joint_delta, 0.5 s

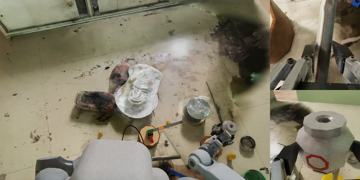R joints -93 20 11 120 69 30 74, 363 -532 342, 64 -67 -37, -73 -68 -4, 78. L joints 46 -66 51 -94 -17 41 0, 227 -134 70, 18 -51 -84, -97 -24 -6, 27. Camera -7 -37 1476, 45 1 -89, 5 -100 2

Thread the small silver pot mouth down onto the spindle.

R455564523457403491490459 L499483487528459524497473
